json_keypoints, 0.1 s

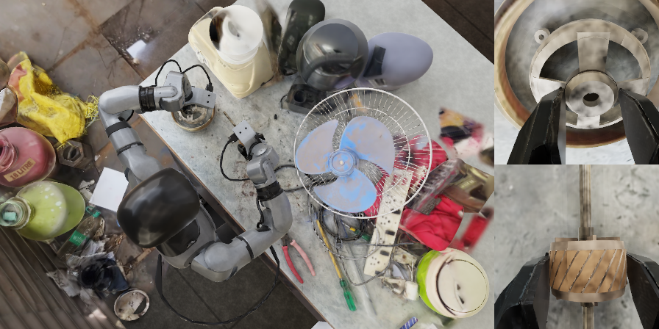R 284 68 32, 8 54 -84, 100 -6 6, 50. L 221 269 42, 0 -3 -100, -78 -63 2, 36. Camera 150 -93 938, 9 11 -99, 75 -66 -1
{"right": {"points": [273.9, 4.0, 132.7, 249.2, 70.6, 29.9, 318.9, 66.3, 34.2]}, "left": {"points": [221.2, 272.2, 161.7, 199.6, 251.6, 42.2, 243.1, 286.6, 41.3]}}

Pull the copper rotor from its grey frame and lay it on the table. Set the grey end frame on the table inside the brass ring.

{"right": {"points": [274.9, 4.2, 133.6, 240.5, 71.4, 30.1, 329.8, 65.9, 35.6]}, "left": {"points": [221.5, 272.3, 162.7, 194.4, 247.4, 43.3, 248.7, 291.0, 42.2]}}
